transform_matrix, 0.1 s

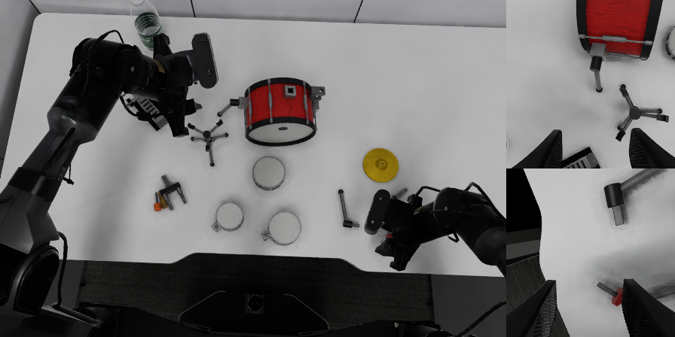R 193 -241 65, -12 21 -97, 93 -32 -19, 45. L 409 145 222, 29 -28 -91, -94 -27 -22, 45. Camera 100 16 864, 27 2 -96, 6 -100 0
right matrix: 0.354 0.927 -0.122 0.193 0.922 -0.324 0.212 -0.241 0.157 -0.188 -0.970 0.065; gripper: 0.045
left matrix: 0.190 -0.937 0.293 0.409 -0.919 -0.274 -0.282 0.145 0.344 -0.216 -0.914 0.222; gripper: 0.045

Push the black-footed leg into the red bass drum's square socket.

right matrix: 0.208 0.969 -0.133 0.195 0.970 -0.187 0.156 -0.240 0.126 -0.161 -0.979 0.065
left matrix: 0.099 -0.964 0.247 0.428 -0.940 -0.172 -0.295 0.119 0.327 -0.203 -0.923 0.192
